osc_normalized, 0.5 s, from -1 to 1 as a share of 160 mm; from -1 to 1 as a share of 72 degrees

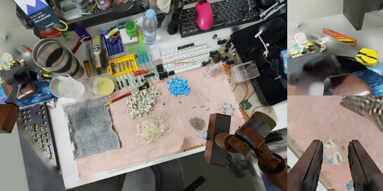R 262 -281 16, -1 -11 -99, 98 -17 1, 17. L 421 465 129, 93 0 -36, -1 -100 -3, 84. Camera 322 -42 694, 14 2 -99, 1 -100 -2

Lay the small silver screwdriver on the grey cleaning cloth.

[0.013, -0.003, 0.115, 0.002, -0.004, -0.005, 0.48, 0.000, 0.000, 0.000, 0.000, 0.000, 0.000, -1.00]
